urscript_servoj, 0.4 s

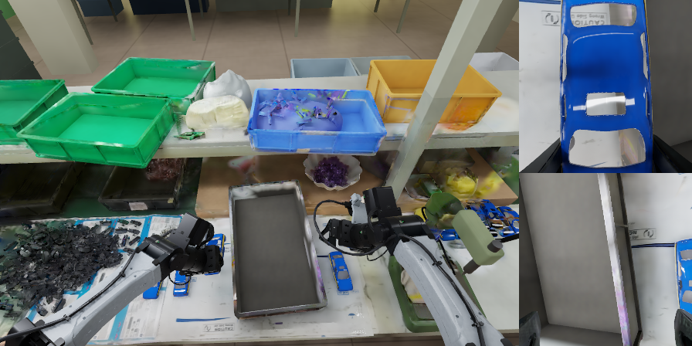R joints 4 76 71 -56 -22 16, 312 -224 222, 41 41 -81, 0 -89 -45, 85. L joints -31 82 65 -47 3 -33, 288 125 158, 34 -27 -90, -3 -96 28, 52. Camera -80 -21 890, 70 0 -71, -3 -100 -3
servoj([0.0774, 1.3337, 1.2433, -0.9780, -0.3893, 0.2787]) # right
rq_move(34) # right
servoj([-0.5445, 1.4396, 1.1428, -0.8256, 0.0537, -0.5758]) # left
rq_move(121) # left

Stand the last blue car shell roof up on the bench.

servoj([0.0795, 1.2920, 1.2956, -1.0664, -0.0117, 0.0992]) # right
servoj([-0.6246, 1.4850, 1.0040, -0.7385, -0.2582, -0.5818]) # left
rq_move(227) # left
